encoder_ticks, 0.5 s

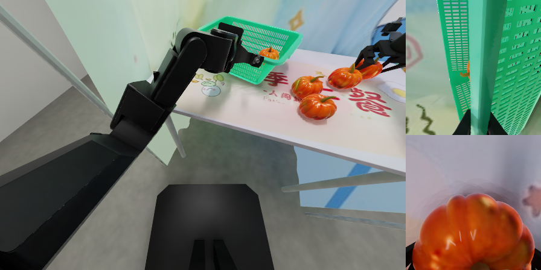R joints 77 127 -48 -38 -114 11 64, 651 -608 27, 21 -10 -97, -16 -99 6, 82. L joints 53 -3 -40 100 -28 -60 -48, 653 -70 104, 86 -39 -32, -25 21 -95, 12. Torso joints 200. Base. Camera 218 28 288, 50 0 -87, -1 -100 0
2921,3491,1505,1611,751,2172,2773,82,2654,2016,1592,3181,1731,1364,1502,12,200,0,0,2048

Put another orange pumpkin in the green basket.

2881,3491,1509,1592,756,2142,2806,77,2654,2016,1592,3181,1731,1364,1502,9,200,0,0,2048
